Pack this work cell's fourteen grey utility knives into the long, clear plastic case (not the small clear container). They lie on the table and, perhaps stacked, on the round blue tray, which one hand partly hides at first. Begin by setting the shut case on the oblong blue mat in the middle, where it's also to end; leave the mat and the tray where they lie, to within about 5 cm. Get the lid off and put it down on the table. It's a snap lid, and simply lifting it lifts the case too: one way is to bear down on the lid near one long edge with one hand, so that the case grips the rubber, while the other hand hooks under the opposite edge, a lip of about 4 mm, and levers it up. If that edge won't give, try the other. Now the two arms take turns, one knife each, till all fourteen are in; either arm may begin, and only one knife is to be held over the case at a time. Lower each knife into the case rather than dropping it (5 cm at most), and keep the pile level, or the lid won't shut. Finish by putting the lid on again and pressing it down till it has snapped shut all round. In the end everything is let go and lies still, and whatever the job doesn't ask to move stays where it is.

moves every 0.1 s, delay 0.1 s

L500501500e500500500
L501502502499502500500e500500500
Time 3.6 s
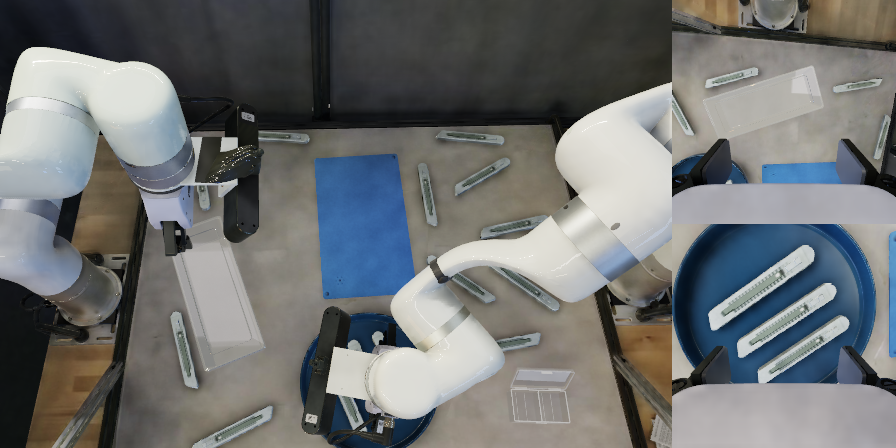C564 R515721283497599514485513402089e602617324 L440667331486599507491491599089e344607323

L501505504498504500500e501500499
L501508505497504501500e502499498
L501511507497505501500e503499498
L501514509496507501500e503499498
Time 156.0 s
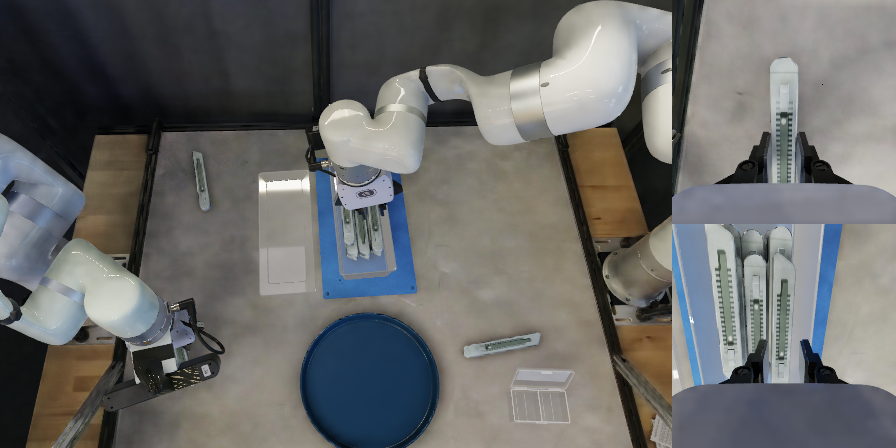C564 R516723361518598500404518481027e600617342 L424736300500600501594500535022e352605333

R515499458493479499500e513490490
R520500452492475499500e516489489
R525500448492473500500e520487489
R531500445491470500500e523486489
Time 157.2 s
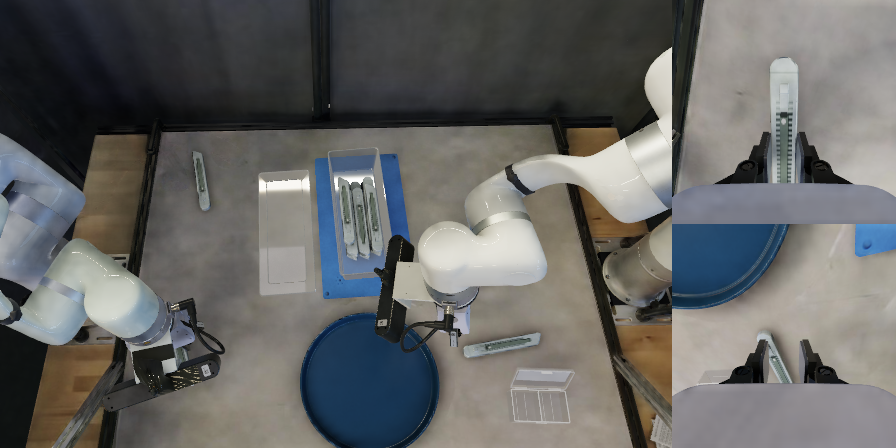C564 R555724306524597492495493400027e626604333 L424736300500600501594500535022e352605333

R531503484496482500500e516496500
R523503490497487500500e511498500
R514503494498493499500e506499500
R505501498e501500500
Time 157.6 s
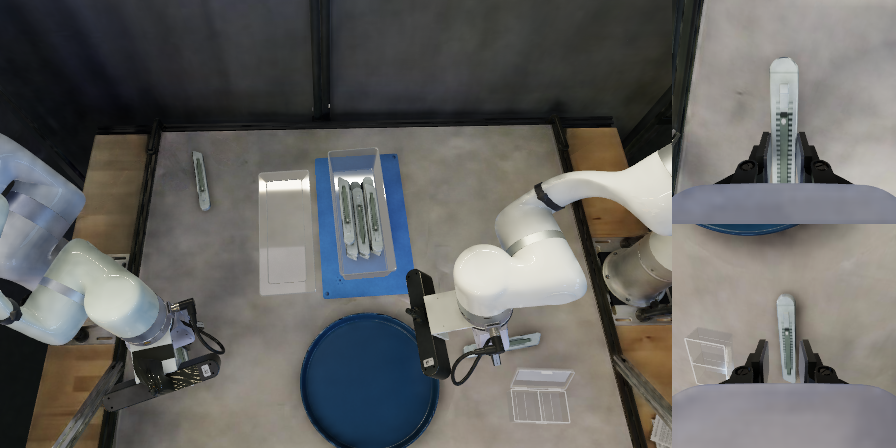C564 R564725301526596492514488402027e631603333 L424736300500600501594500535022e352605333

R501500500
hold
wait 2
L503498499e501500499
L511494497499501500490e506497496
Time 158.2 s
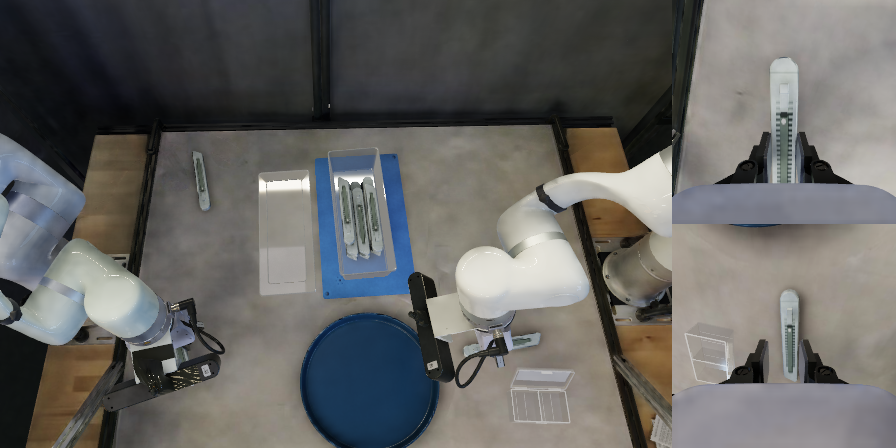C564 R565725301527596492515488402027e632603333 L424736300500600501594500535022e352605333

L523489496498503500490e514495491
L536485497498503501490e523492487
L548482499498503501490e532491484
L559480504498503500490e538492484
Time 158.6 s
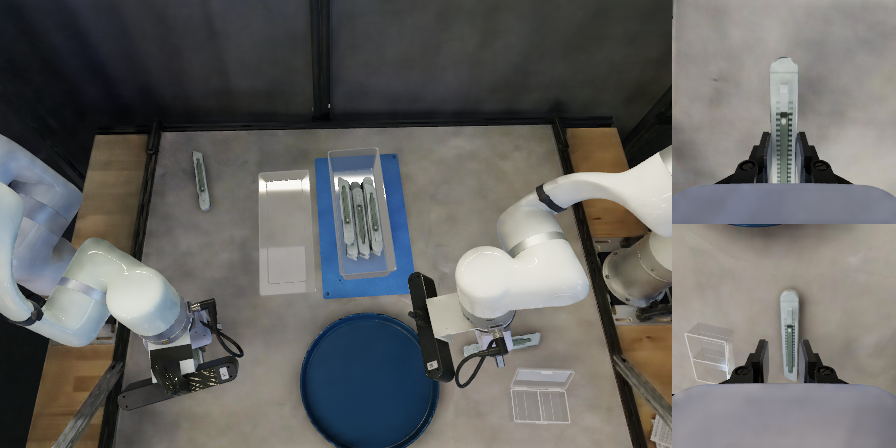C564 R565725301527596492515488402027e632603333 L435732299499600499595502530022e359603330

L568479513498503499490e543494486
L575480524498504499490e549497489
L578483536498504499490e553500494
L579486549499503499490e556504500
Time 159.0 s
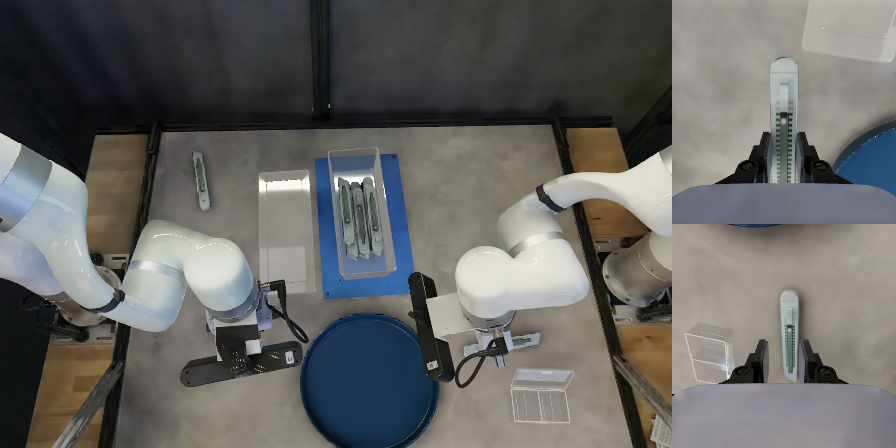C564 R565725301527596492515488402027e632603333 L462724306499600496598502521022e377601325

L575490562500502499490e555508505
L570494573501501499490e553512510
L560497579501501499490e549515516
L550500578501502499490e543517520
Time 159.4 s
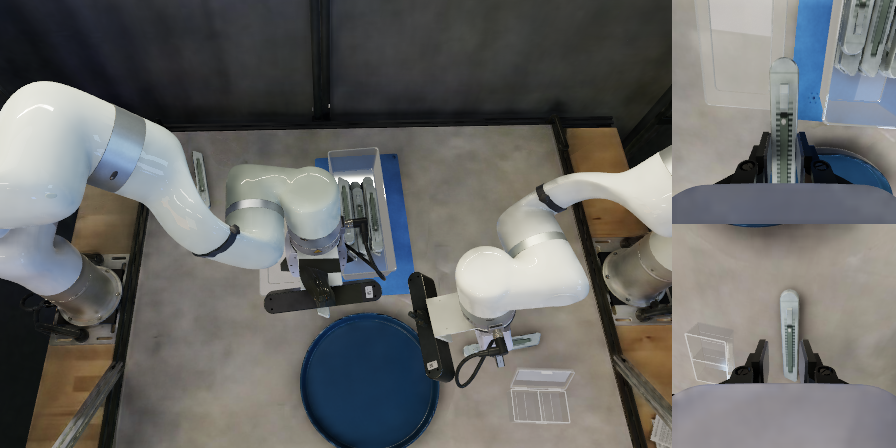C564 R565725301527596492515488402027e632603333 L491720332500600497599501515022e398604327

L540502576502502499490e537518521
L529504571502502500490e530517521
L519504561502501500490e523515518
L513504546502501500490e516512514
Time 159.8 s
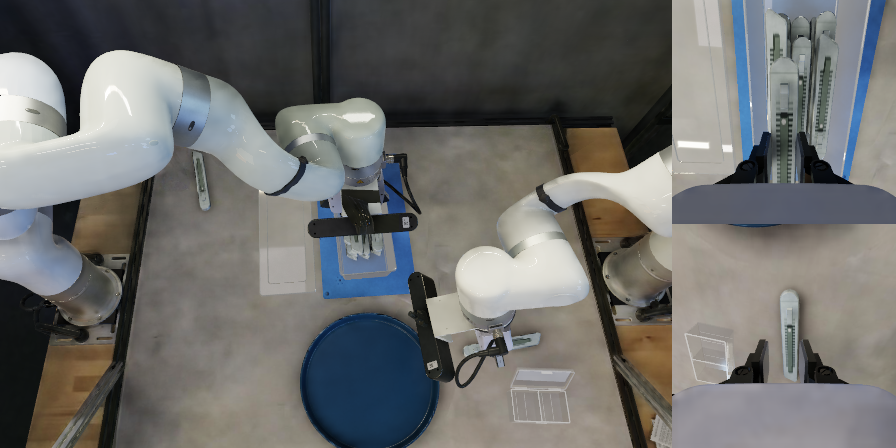C564 R565725301527596492515488402027e632603333 L505721362500600499599500511022e412611335

L507503527e509507509
L503501510e503503504
hold
hold
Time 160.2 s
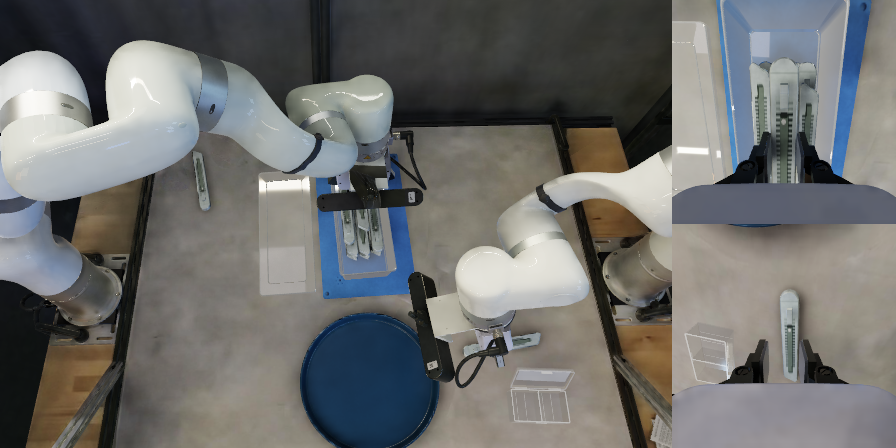C564 R565725301527596492515488402027e632603333 L508722372500600500600500510022e416614339

hold
hold
R500505500500500503510
R500511500499500506510
R503513500499499506507
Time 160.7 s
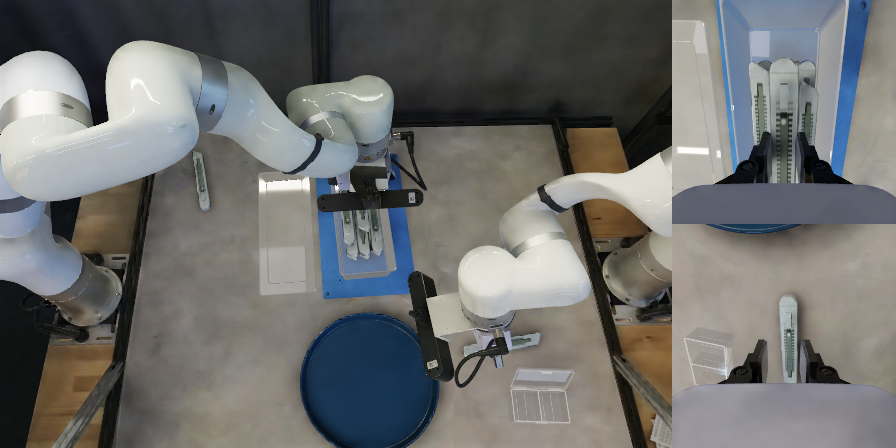C564 R564727301523597491515488402032e632603333 L508722371500600500600500510022e416614338

R504513500499499506500
R503512500499500506500
R503513500499500505500
R503513500499500505500
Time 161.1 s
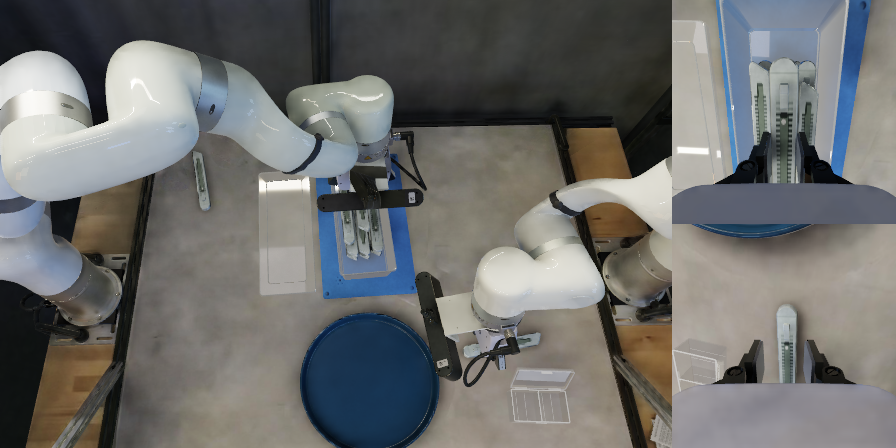C564 R564732301512599489517487402036e634603333 L508722371500600500600500510022e416614339

R503513500499500506500
R504513500499499506500
R504513500499499505500
R503513500
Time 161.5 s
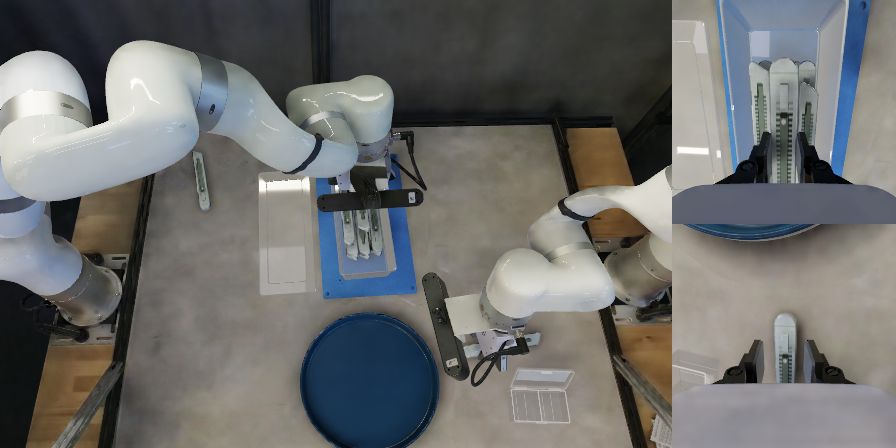C564 R564737301504599488518487403036e634603333 L508722371500600500600500510022e416614339

R503513500
R502513500 L500505500
R502513500 L500511500
R502508500501500500464 L499515499
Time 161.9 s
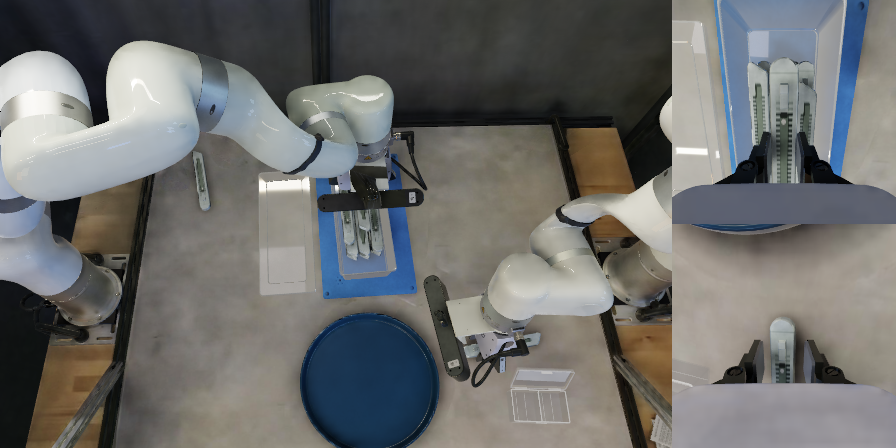C564 R565742301503599487518487403036e631603332 L508722372500600501600500510022e416614339

R501502499501500500465 L498515499
R500500499500500500476 L499514499
R500500499500500500479 L499514499
R500500499500500500479 L499514499
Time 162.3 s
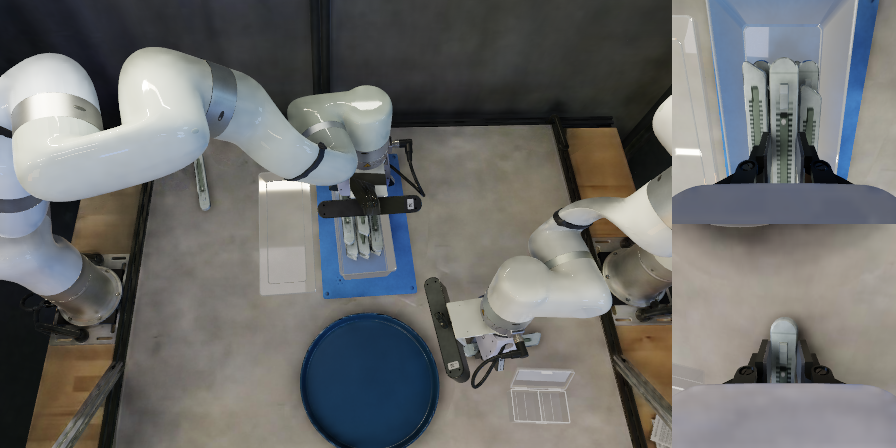C564 R565743301503599488518488402022e629604332 L508728372500600501600500510022e418615339

R500500499500499500479 L499514500
R500494499 L499509500500500500514
R499489500 L498504499
R498491500
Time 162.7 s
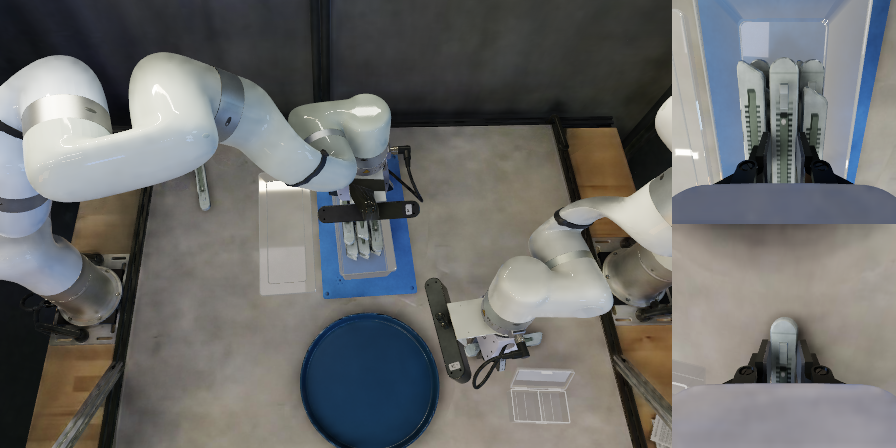C564 R566741301503599488519488403022e631603332 L508732372500600501600500510031e420616340

R499493500 L500500500500500500495
R500492500 L500501500500500500492
R499491500 L500501500500500500493
R499490500 L500495500
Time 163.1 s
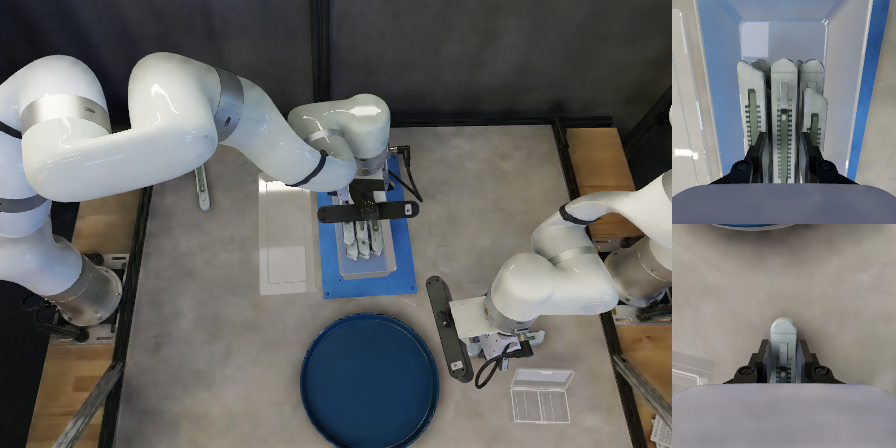C564 R566738301503599488519488403022e634603333 L508732372500600501600500510027e419616340

R498487501 L499490500
R498486501 L501486500
R498486500 L501486500
R499486500 L501486500
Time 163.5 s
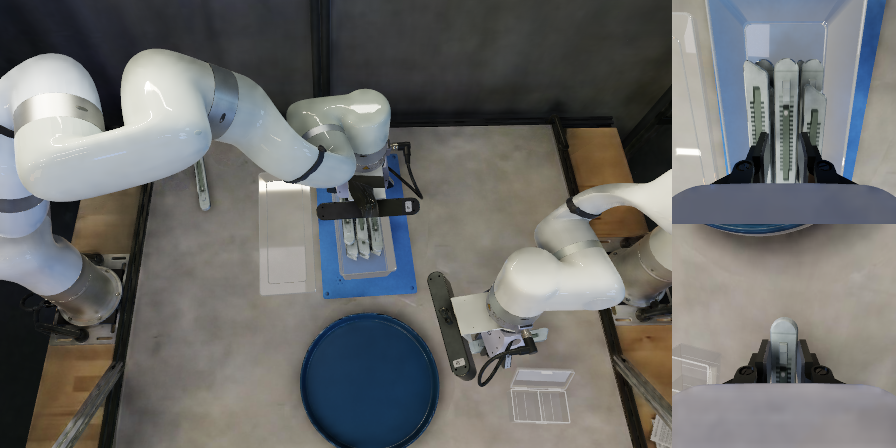C564 R566734301503599488519488403022e638602334 L508728371500600500600500510026e418615339

R498486500 L501486501
R498492500 L502491501
R498497500 L501497501
hold
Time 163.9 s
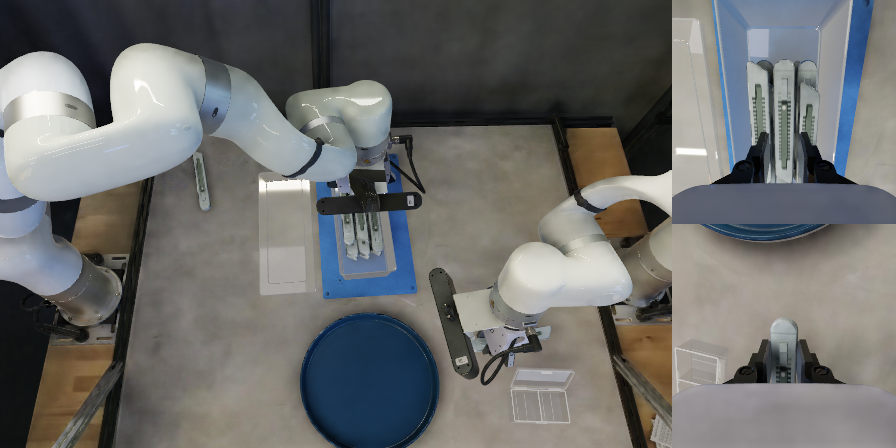C564 R565730301503599488519488403022e642602336 L508724371500600501600500510026e417614339

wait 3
L496500504e498499501
L485500514500499500500e492496502
L469501526500497501500e484491504
L452502537501496501500e476487504
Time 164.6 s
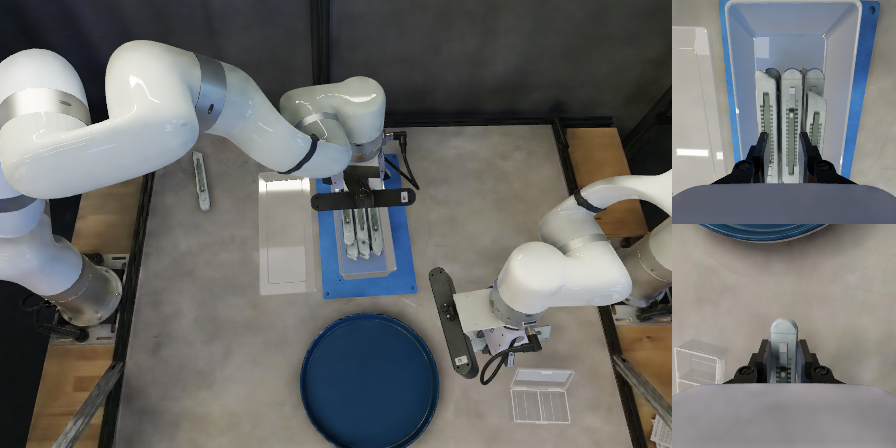C564 R565730301503599488519488403022e642602336 L504724375500600501600500510026e414613339

L437503541501496501500e469484503
L424504540500496501500e463483500
L415506535500495501500e460483496
L410509527500494501500e459485492
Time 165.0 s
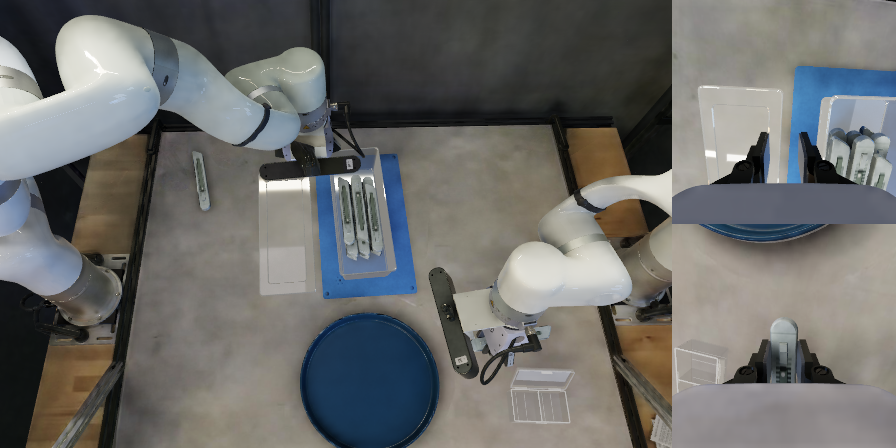C564 R565730301503599488519488403022e642602336 L473726393500600502599500515026e400606339

L409511517499495501500e460487487
L412512506499495500500e462489483
L420512497499494500500e465492480
L430513490498495500500e471495480
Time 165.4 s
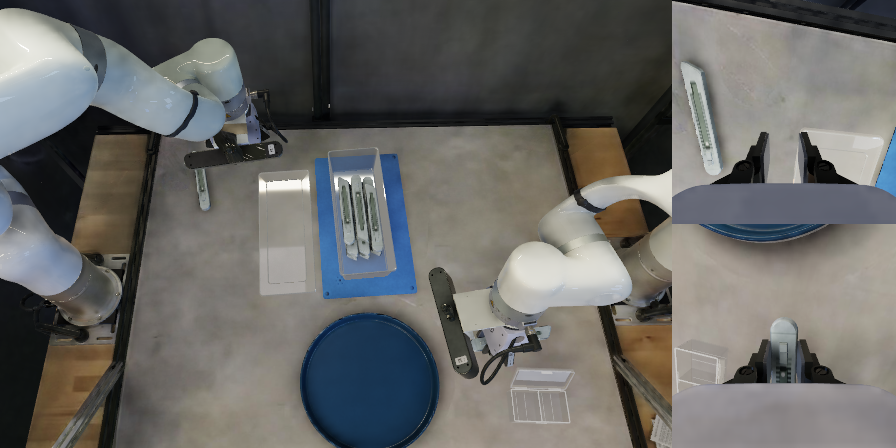C564 R565730301503599488519488403022e642602336 L438730398499600502598500521026e385602334

L444511488499497500500e477497482
L459509488499497500500e483498485
L477506491e490499491
L491502496e496500496
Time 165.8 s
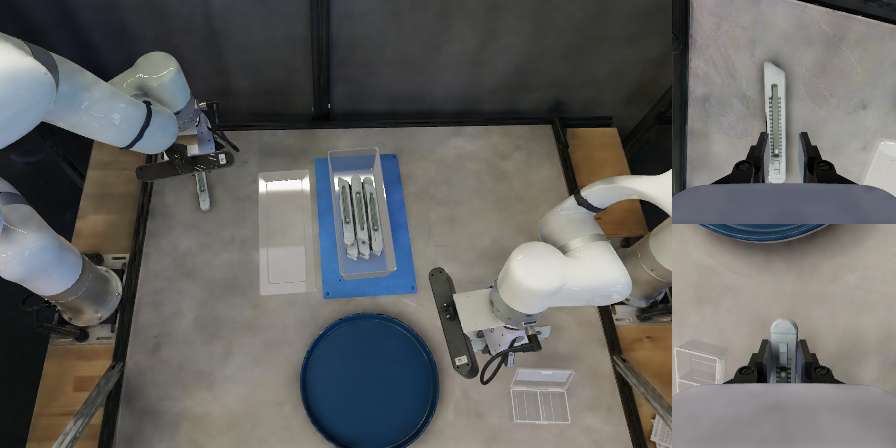C564 R565730301503599488519488403022e642602336 L421734393500600500597500525026e378601328

L498500499
hold
hold
hold
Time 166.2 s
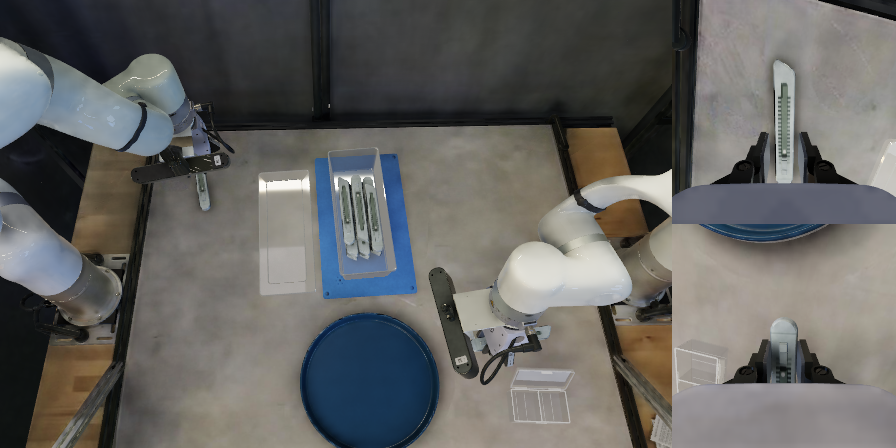C564 R565730301503599488519488403022e641602335 L421734393500600500597500525026e377600328

R497499501500502500490e499500500
R488497503500507499490e494500499
R476494507499513499490e487501498
R464491513499518499490e481502497
R455489520500524498490e475503497
